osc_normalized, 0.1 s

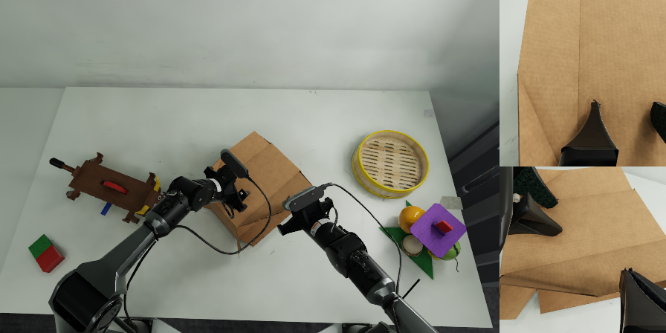R 318 -110 186, 67 40 -63, 51 -86 0, 0. L 369 29 157, 39 -42 -82, -74 -67 -1, 54. Camera 62 -21 943, 42 2 -91, 2 -100 -2

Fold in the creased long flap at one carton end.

[-0.001, -0.006, -0.056, 0.002, -0.004, -0.001, 1.00, 0.000, 0.000, 0.000, 0.000, 0.000, 0.000, -0.08]
